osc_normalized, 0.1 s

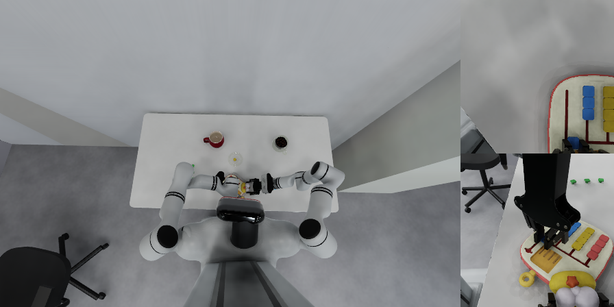R 235 -86 26, 3 70 -71, 100 -4 0, 52. L 203 12 32, 1 -3 -100, 74 -67 2, 13. Camera 46 22 1264, 30 -1 -95, -3 -100 0

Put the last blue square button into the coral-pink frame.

[0.000, 0.000, 0.000, 0.000, 0.000, 0.000, -0.50, 0.011, -0.010, 0.001, 0.000, 0.000, 0.000, 1.00]
